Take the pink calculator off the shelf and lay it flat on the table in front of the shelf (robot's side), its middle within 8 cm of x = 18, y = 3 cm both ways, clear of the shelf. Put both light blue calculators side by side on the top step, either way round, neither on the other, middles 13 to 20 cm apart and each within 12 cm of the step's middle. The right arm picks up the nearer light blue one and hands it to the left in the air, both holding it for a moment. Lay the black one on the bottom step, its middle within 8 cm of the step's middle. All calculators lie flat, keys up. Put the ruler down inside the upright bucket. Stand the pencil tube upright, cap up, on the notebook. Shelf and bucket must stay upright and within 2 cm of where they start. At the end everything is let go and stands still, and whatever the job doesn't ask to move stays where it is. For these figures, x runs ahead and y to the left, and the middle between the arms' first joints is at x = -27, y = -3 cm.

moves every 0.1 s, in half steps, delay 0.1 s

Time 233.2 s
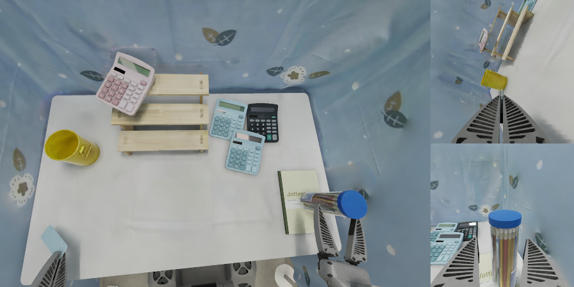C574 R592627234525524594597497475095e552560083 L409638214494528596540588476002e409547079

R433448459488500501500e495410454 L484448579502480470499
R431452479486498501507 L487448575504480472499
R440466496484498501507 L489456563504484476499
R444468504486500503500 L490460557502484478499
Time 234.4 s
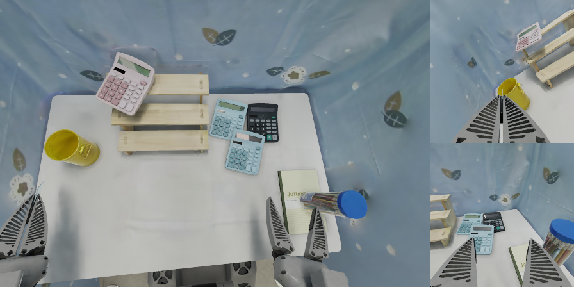C574 R556618241521547586597497478107e543559084 L404617247480533592581558497002e417564085

R492510528498500500500e510546529 L498488522501494490499
R488510527e512544529 L499490520501494490499e505522516
R485516539498500500500 L500480532501492484499
R490512527e504540532 L500490522501494488499e507526521
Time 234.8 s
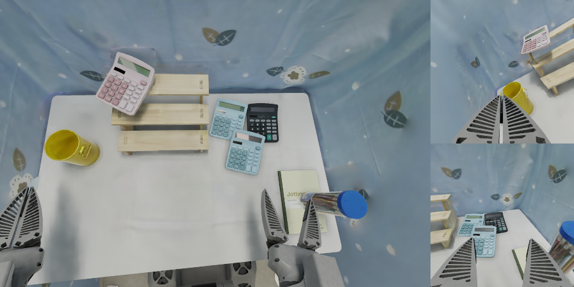C574 R554620247521549585598496478107e544567090 L402615251478534591585552501002e418569088

R483514539498502500500 L500480532503492486499
R486510529 L500490522501494488499
R485518541498500502506 L500482532501492484499
R482532551496500502506 L499482540501488480499
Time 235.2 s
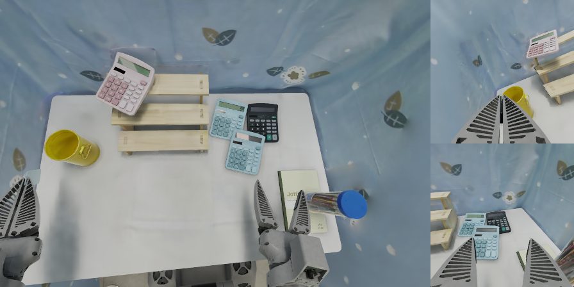C574 R551623252521550584597496478108e543574097 L402612255476535590588547505002e420574093

R480536561e487552571 L498472550504486476499
R487518541e503538546 L500480534503492484499
R495520542498500498500 L500482532503492486499
R492536550 L499486538501490480499
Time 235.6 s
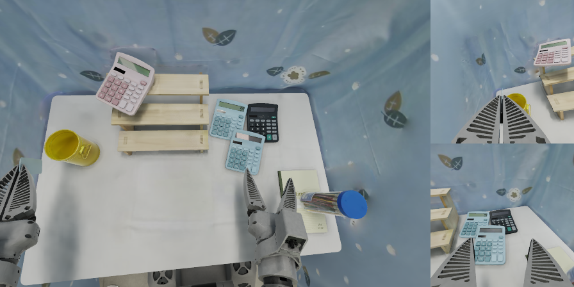C574 R546629261520552583598497478112e540581106 L401609262473537589592536513002e423582102

R486542561496500502500 L501478548502486476499
R491520539 L500482534501492484499
R491520539500500502506e509526543 L502482534503492484499
R491538547500500500506e512530553 L499488536501488480499
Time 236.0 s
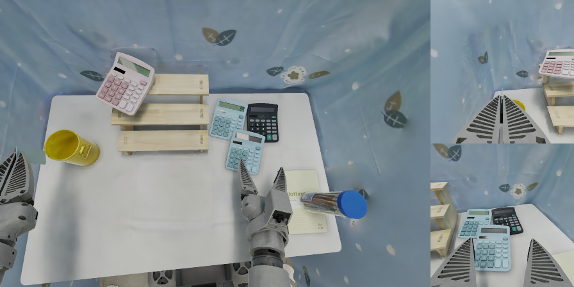C574 R543636269519554582598497479114e538586116 L400606268472541587595524520002e426589114

R496540562 L499486544502486478499
R499520542 L504488532503492486499
R497522542500502500500 L504494532503494484499
R494536550e506520557 L501504536501490480499
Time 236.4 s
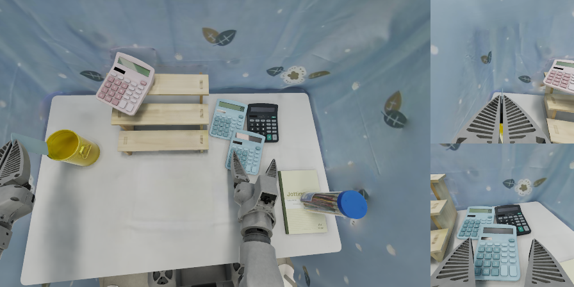C574 R541644277519554582598496480117e539590125 L399604274470543585595513527002e431594126

R490542561500502502500e509522567 L497502544502486476499
R501518542 L502500530501492484499
R507498521 L505526516502498494499
R510494507 L504560506
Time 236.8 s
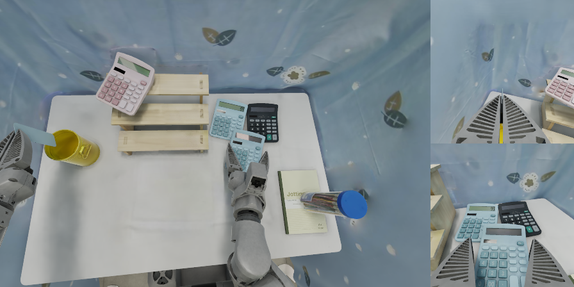C574 R539651284519555581598497479117e540593133 L398606280469545584594502533002e437597136

R510496505 L506582500498500496499
R508496505e516506507 L504556498
R508496505e518508507 L506554500
R506494506 L506560502
